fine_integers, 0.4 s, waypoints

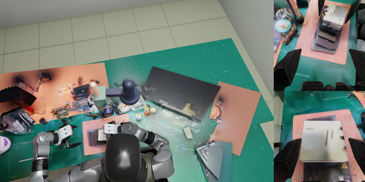R 175 125 74, -3 82 -58, 100 2 -2, 76. L 163 246 136, 23 -65 -72, -94 -35 2, 81. Camera -19 -32 1066, 40 -2 -91, -3 -100 1
17457,12513,7401,-16329,-16416,-8261,7625,16255,24625,13561,21128,-14607,8351,8078

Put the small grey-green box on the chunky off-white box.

17591,7256,10983,-16335,-16263,-8669,8172,16255,24624,13563,21123,-14595,8348,8186
